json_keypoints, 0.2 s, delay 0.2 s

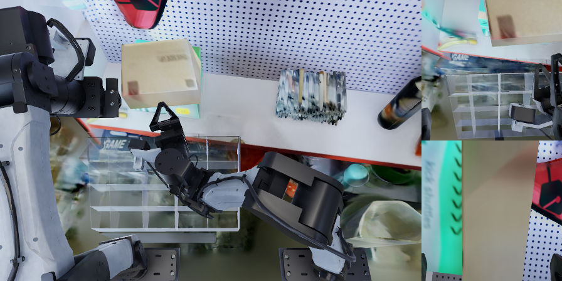R 330 154 155, 96 25 -9, 7 9 99, 95. L 279 269 320, 48 -2 -88, -2 -100 2, 95. Camera -30 34 798, 42 1 -91, 0 -100 -2
{"right": {"points": [214.7, 123.6, 166.1, 326.4, 148.9, 98.1, 334.2, 159.3, 212.8]}, "left": {"points": [221.7, 272.1, 424.9, 278.1, 212.1, 320.4, 279.9, 326.9, 318.6]}}

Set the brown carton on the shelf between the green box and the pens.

{"right": {"points": [218.2, 127.5, 170.2, 330.1, 154.4, 102.8, 337.2, 163.6, 218.4]}, "left": {"points": [221.7, 272.0, 425.0, 278.1, 211.7, 320.5, 279.9, 327.2, 318.7]}}
